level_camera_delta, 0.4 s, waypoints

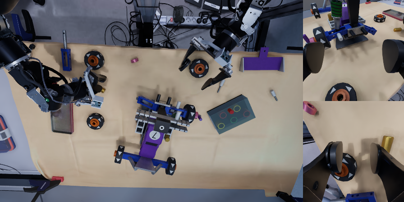R -203 607 -148, 45 89 -1, -46 22 -86, 41. L 123 534 -111, -62 3 -78, -78 0 62, 89. Camera 679, -2 94 -34, 100 2 0

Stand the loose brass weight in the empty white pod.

R491515453513508561499
